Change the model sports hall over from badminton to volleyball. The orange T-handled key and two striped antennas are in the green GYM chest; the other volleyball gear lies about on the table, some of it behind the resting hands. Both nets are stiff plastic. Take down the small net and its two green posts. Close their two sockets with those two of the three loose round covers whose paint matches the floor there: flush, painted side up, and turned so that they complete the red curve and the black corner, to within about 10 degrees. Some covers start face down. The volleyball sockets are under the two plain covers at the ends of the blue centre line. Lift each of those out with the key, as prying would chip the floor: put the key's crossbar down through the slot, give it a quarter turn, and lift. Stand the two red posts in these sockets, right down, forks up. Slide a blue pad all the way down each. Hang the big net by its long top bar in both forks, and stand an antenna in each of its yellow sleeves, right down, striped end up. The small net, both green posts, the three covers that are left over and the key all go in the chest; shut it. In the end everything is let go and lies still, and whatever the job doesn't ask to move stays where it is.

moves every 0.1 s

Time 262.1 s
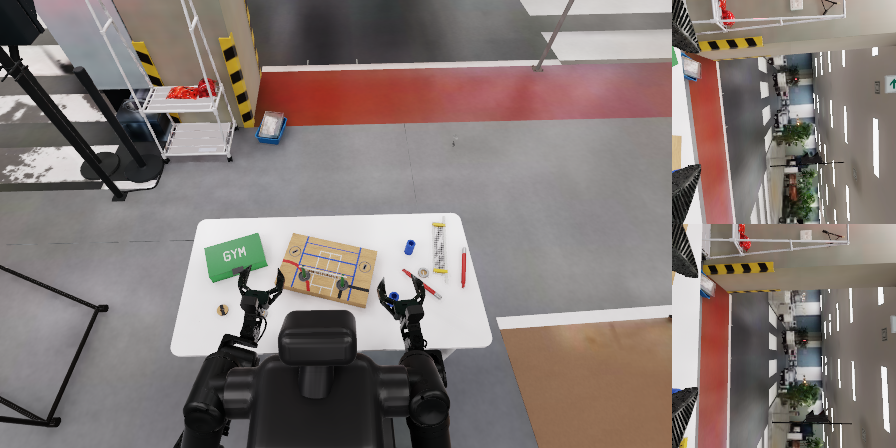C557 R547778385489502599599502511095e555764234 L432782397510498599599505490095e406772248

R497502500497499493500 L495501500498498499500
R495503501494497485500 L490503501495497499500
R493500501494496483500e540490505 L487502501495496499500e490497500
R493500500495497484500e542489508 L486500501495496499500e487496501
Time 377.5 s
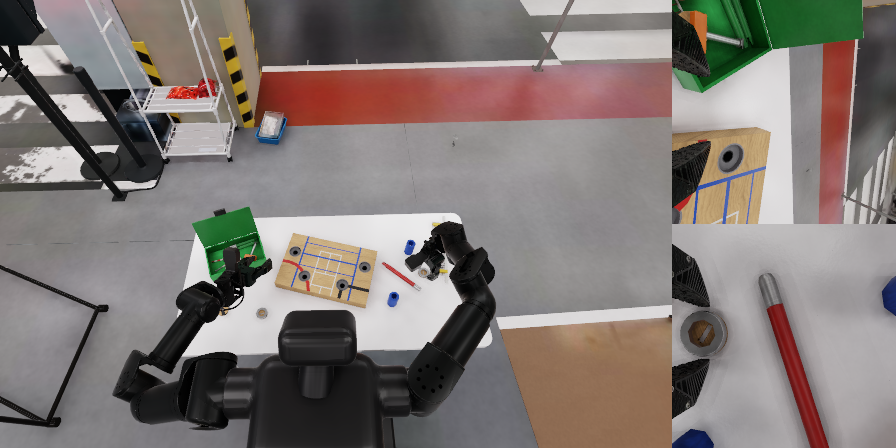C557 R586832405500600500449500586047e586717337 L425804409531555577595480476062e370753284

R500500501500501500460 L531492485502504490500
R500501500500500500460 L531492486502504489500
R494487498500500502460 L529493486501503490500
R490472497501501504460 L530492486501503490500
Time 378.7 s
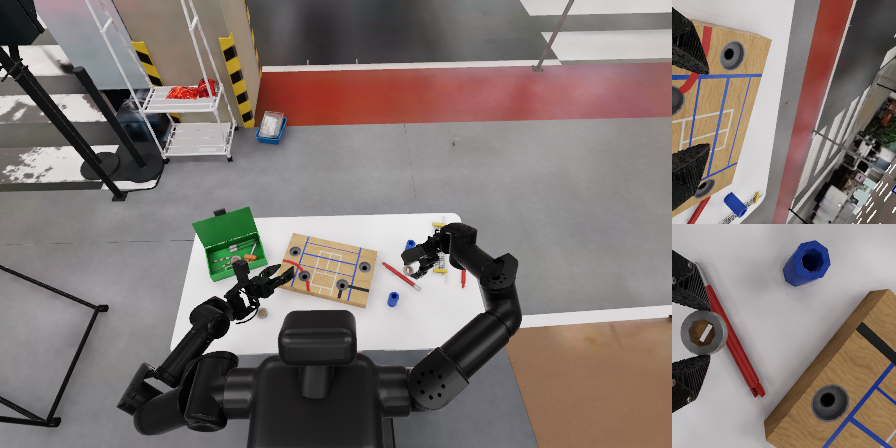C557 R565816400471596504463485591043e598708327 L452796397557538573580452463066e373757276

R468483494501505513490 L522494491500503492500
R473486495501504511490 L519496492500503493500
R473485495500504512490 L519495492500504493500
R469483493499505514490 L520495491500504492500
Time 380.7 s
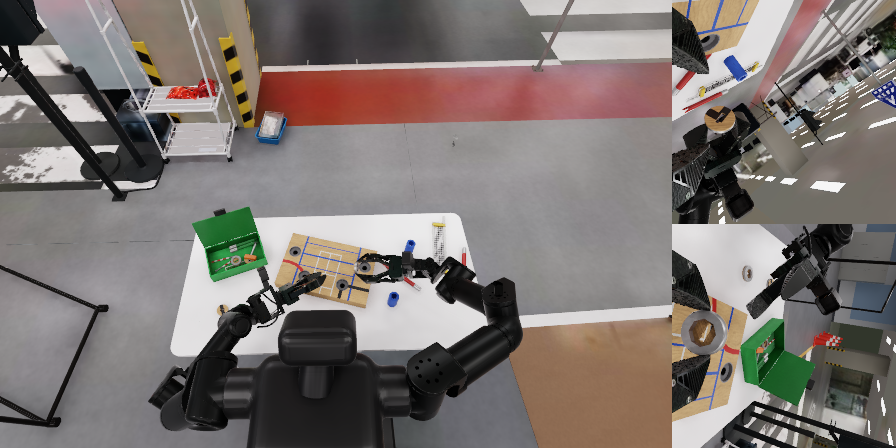C557 R511786389404523516513485598043e601723319 L487784383587498549527419448066e387768280

R483494494495501516490 L515497498499506492500
R489498496497500510490 L510498500500504495500
R491498497498500509490 L509499500499504496500
R491495498498500510490 L508498500499504495500
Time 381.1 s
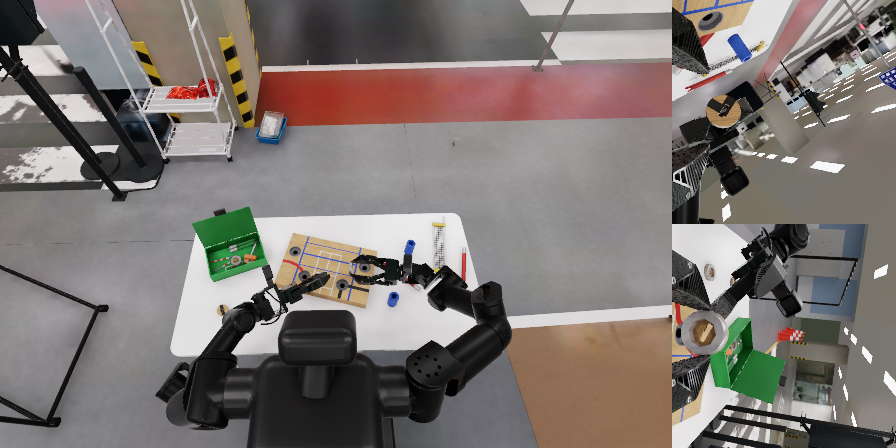C557 R506784388402507516515491598043e597730321 L491783383590492543517417448066e390770284

R491498496497500509490 L508498500499503495500
R494498498498500507490 L507500500499503496500
R494498498498500507490 L506499500499503496500
R494497499498500509490 L506499501499503496500
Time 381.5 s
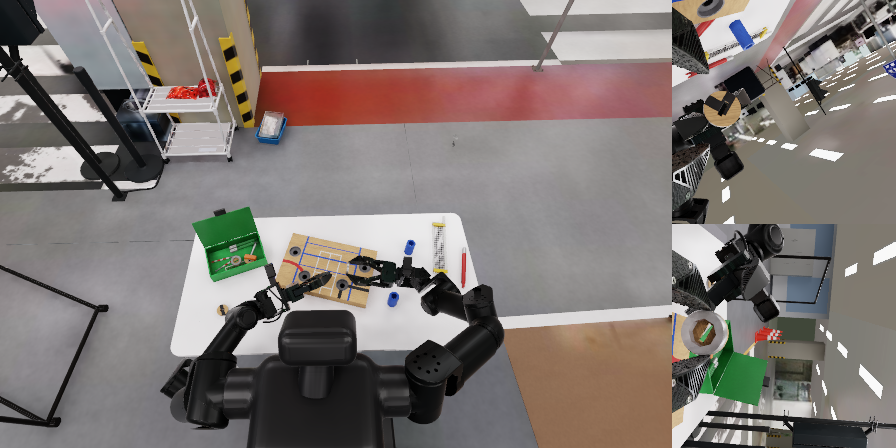C557 R503782387401495516516496599043e594735322 L493783383591487539510415448066e392771286

R493498498498500510490 L507499500500504496500
R494499498498500509490 L507499500500504496500
R497499499499500504490 L504500501499502498500
R499500500 L503500501
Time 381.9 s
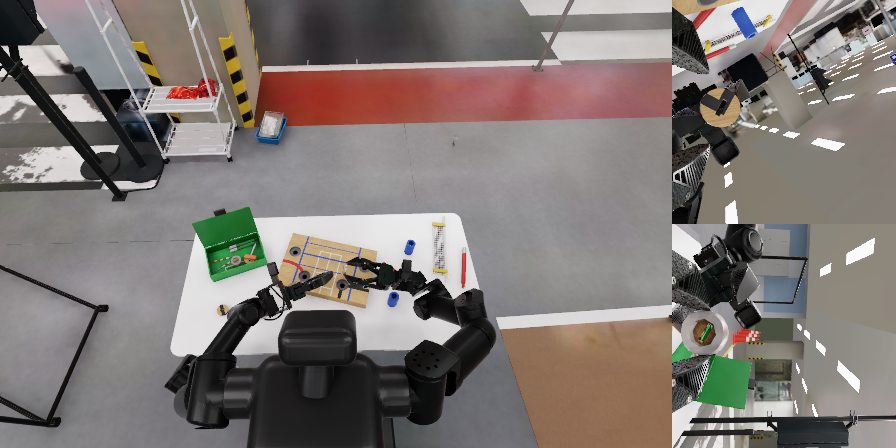C557 R501782386402486516516500599043e590741322 L495782383592484536505414448066e393771289

L502500500
hold
hold
hold
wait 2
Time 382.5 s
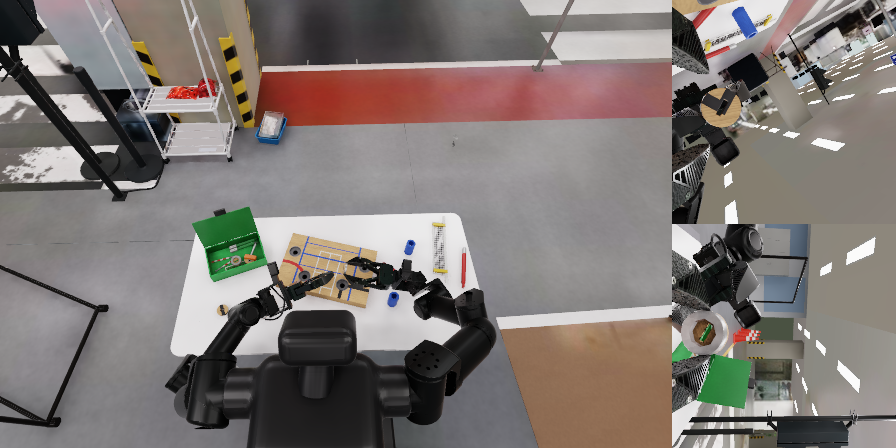C557 R501781386402486516516499599043e590740322 L495782383592484536505414449066e393771291

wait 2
L501500502501506504500
L501499503501513509500
L498495508502515511500
L499494509503515511500
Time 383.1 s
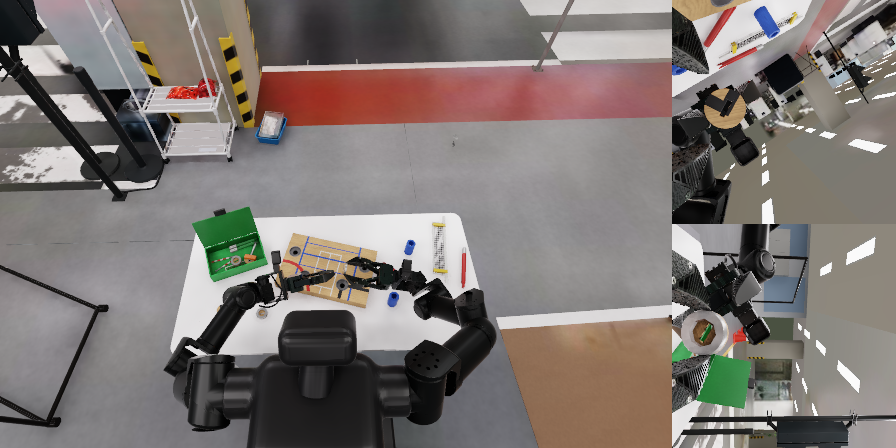C557 R501781386402486516516499599043e590740322 L497783383598495518505415447066e392766302

L500495508503516511500
L499495508502516511500
L499495508502515511500
L501494507502515511500
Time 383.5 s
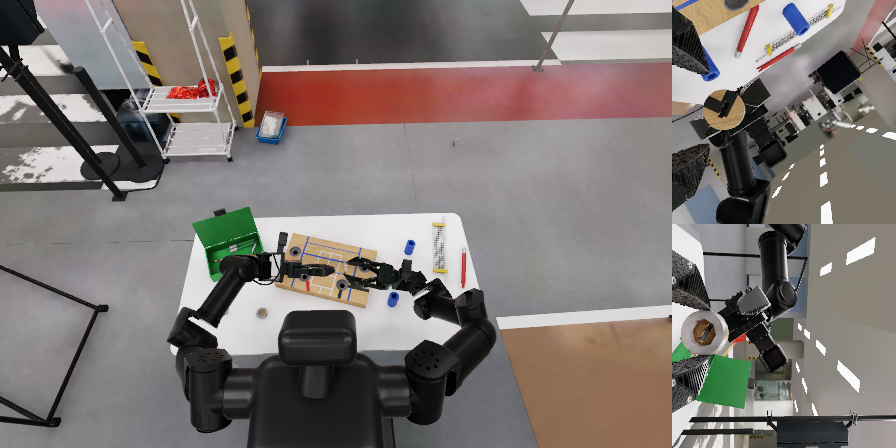C557 R501781386402486516516499599043e590740322 L496782385599510495506417444066e394756320

L502494507502516510500
L502493508502516510500
L502495507502516510500
L501495507502516510500
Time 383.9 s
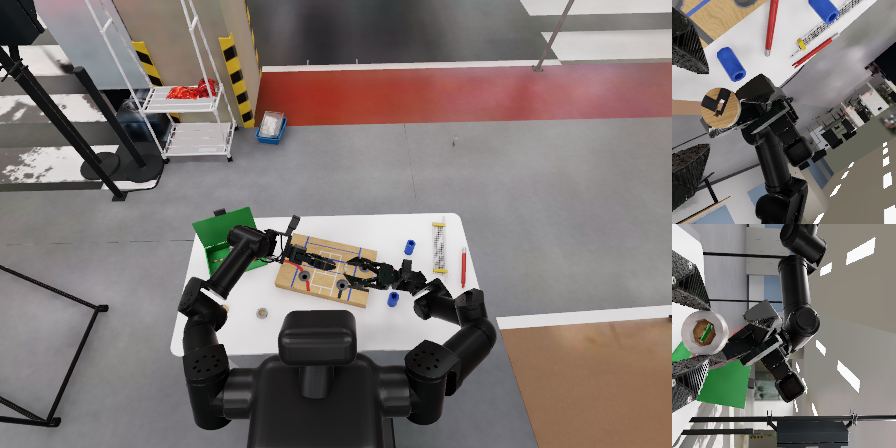C557 R501781386402486516516499599043e590740322 L497780386593524472503419441066e403743337

L501497507501516510500
L502497507501515510500
L507500503502509507492
L509502499501503503492
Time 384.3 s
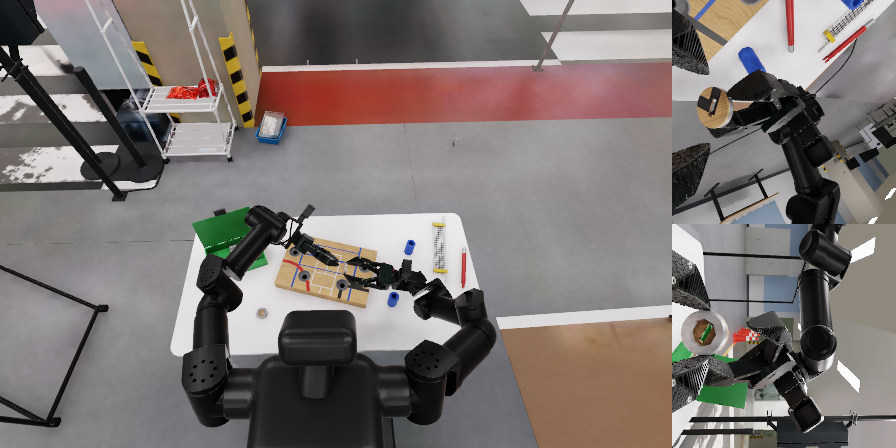C557 R501781386402486516516499599043e590740322 L499780387584534457501421439063e415733346

L507505496500501501494
L506504497
L506503496
L506503496
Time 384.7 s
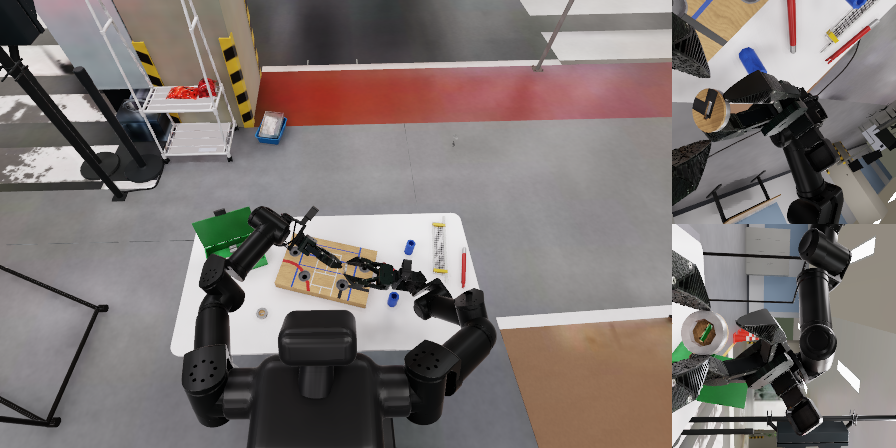C557 R501781386402486516516499599043e590740322 L502781386583535457502421439059e416733346

L506502496
L507501496
L505501497
L502500498500501500460
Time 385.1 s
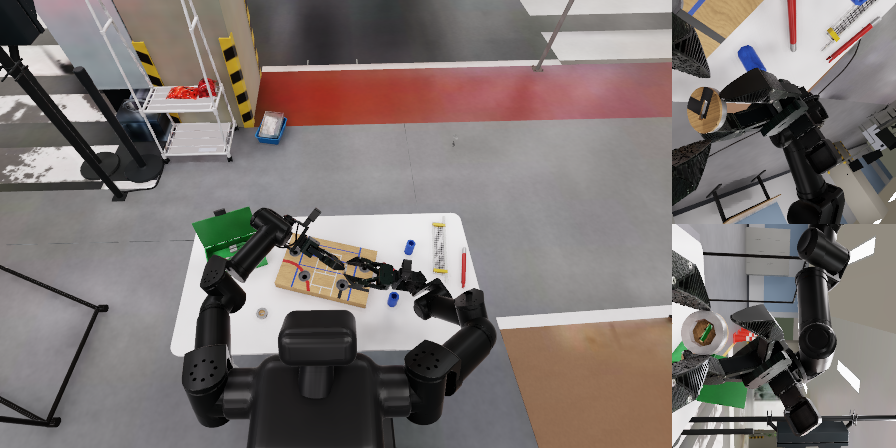C557 R501781386402486516516499599043e590740322 L503782385583535456502421439056e417734346

L500499499500501500460e500496502
L500499500500500500460
L499500500500500500460
L499500500500500500460
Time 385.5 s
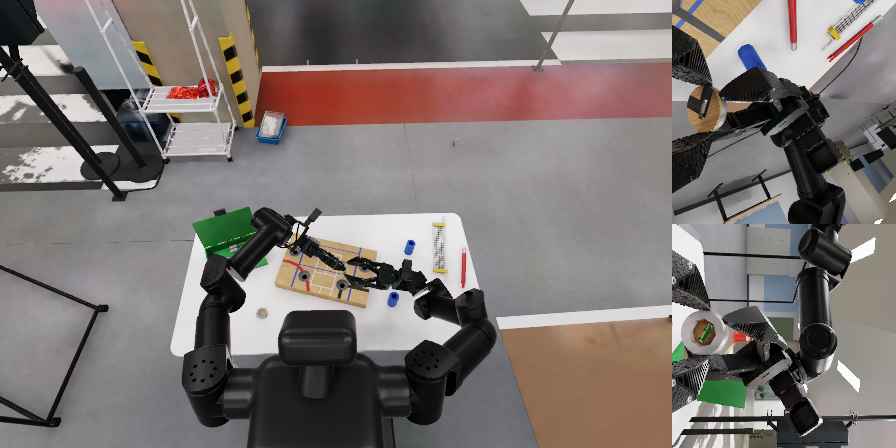C557 R501781386402486516516499599043e590740322 L504782385583535456501421439044e417733346

L499500500500500500460
hold
hold
hold
hold
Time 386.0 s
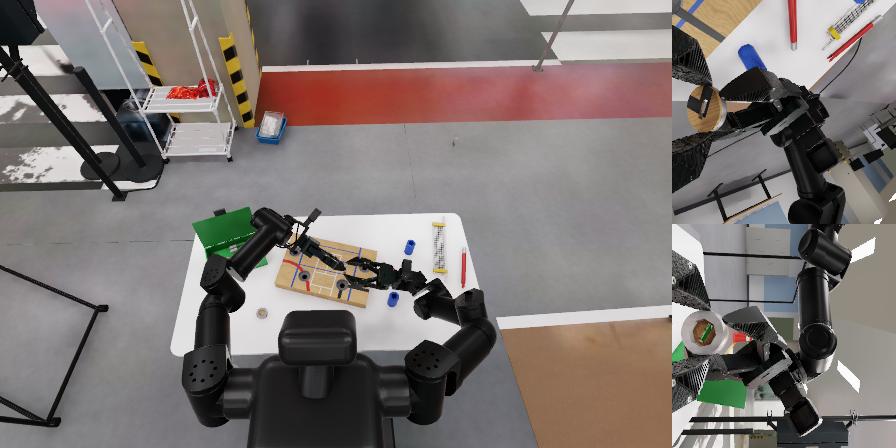C557 R501781386402486516516499599043e590740322 L504782385583535456501420439044e417733346

hold
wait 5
R500500500500500500515
R500500500500500500515
R500500500500500500513
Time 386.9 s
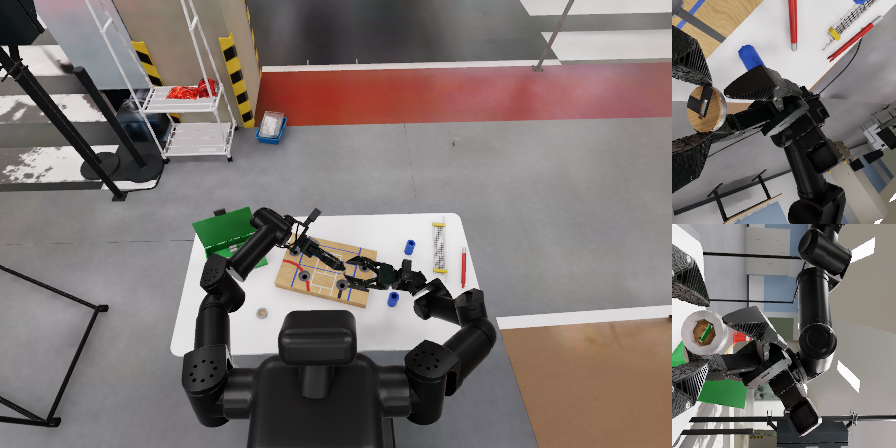C557 R501781386402486516516499599053e590740322 L503782385583535456501420439044e417733346

R500500500500500500507
hold
hold
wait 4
R515502498
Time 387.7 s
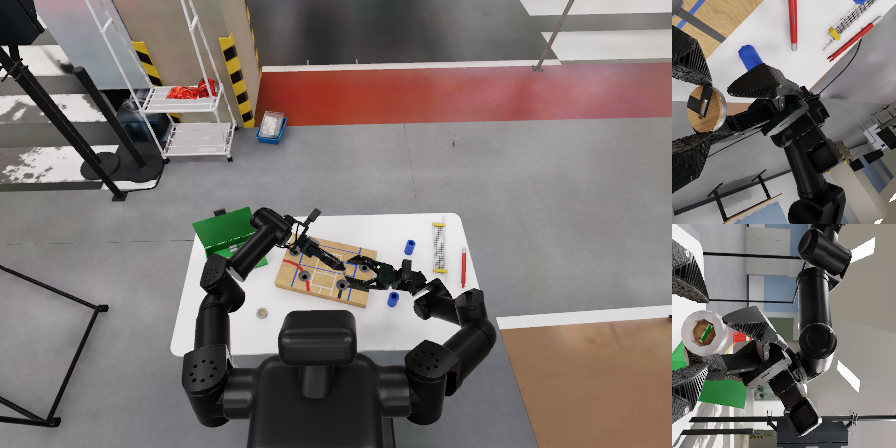C557 R502781386402486516516499599057e591740321 L503782385583535456501420439044e417733346

R530504497
R531506498
R530503500500505498500 L501502500505502499490
R533501501500507496500 L501505501510503498490
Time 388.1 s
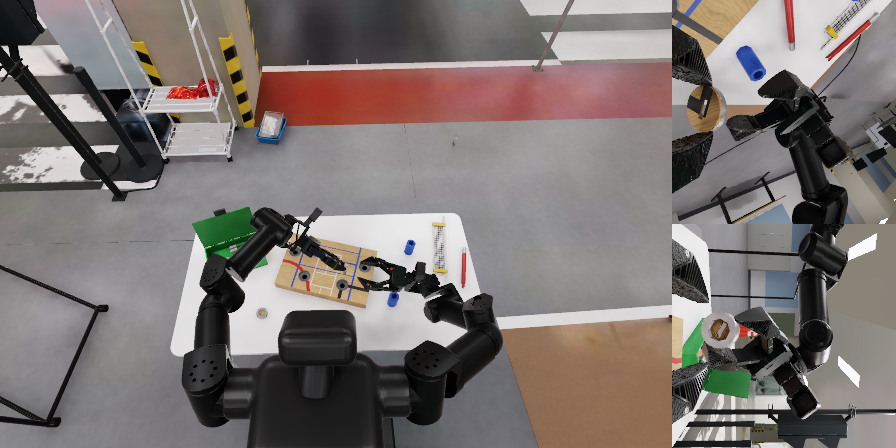C557 R515782386403488520520499598057e595739317 L504782385582536456499424435044e416734346

R537500500500508496500 L499507500512504498490
R520499499500504498500 L498505499507502498490
R520500499500504497500 L499504499506502498490
R528500500500507496500 L498506500509503498490
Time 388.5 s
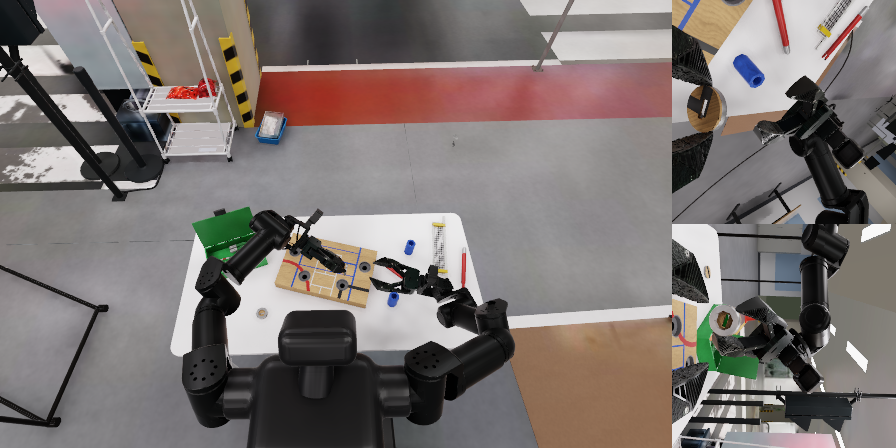C557 R526782386404492528528497596057e601735312 L504784385582539458494433426044e413736344

R538500502500509495500 L498507500511504498490
R521500500500505497500 L498505500507502499490
R521499501500506496500 L499506499507502499490
R529499500500508495500 L499506500510504498490
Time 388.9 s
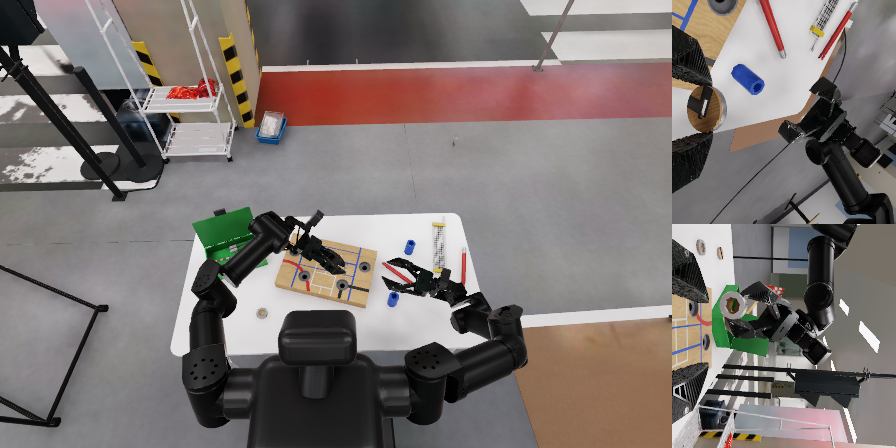C557 R537782386408498538538495592057e606730307 L504786386581543460489444418044e410737343

R538499501500510494500 L498507499511505497490
R521500500500505497500 L498505499506503498490
R522499501500506496500 L498506498506503499490
R530499501500509494500 L499507500510504499490
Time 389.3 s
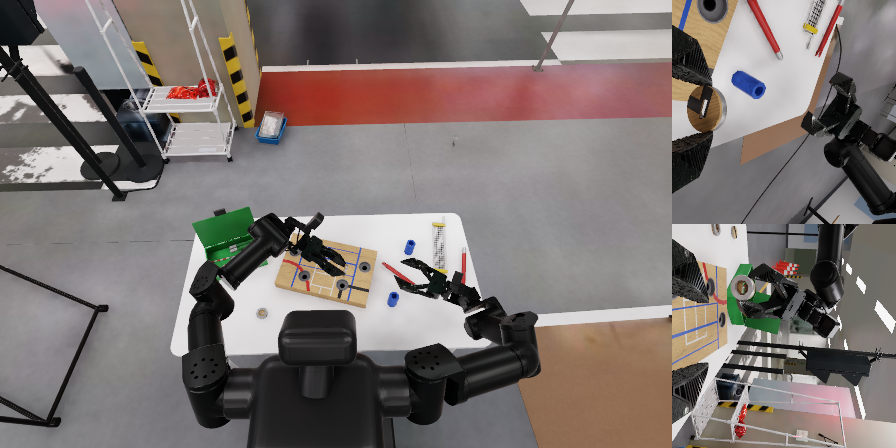C557 R549781387413504548548492587057e610725300 L504788386580546461482456412044e408738342

R537498501500511493500 L498508499512504498490
R534498501500511493500 L498508499512505498490
R535497501500511493500 L498509499512506498490
R529497501500509494500 L499507499510505498490
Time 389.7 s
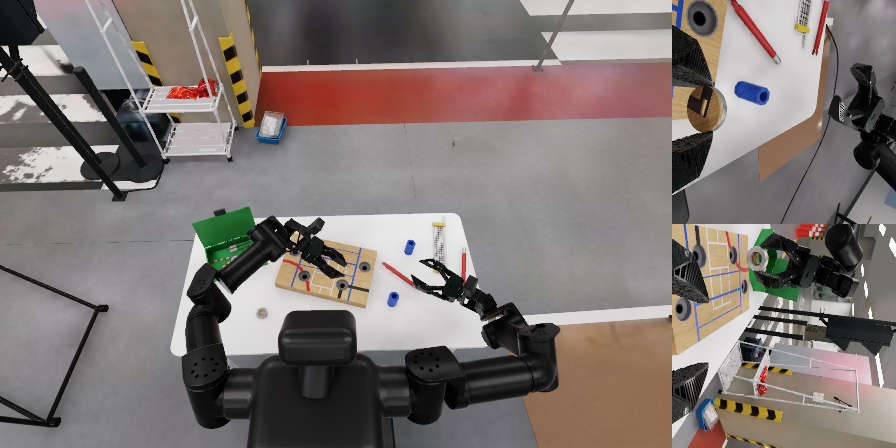C557 R564780387422513562560486579057e614717291 L504790386579550463474473407044e406740340

R528495501499511492500 L498508499512506498490
R532494501499514490500 L498509500515507498490
R521491502501509494500 L499507499509504499490
R514489502501508494500 L498507499509505499490
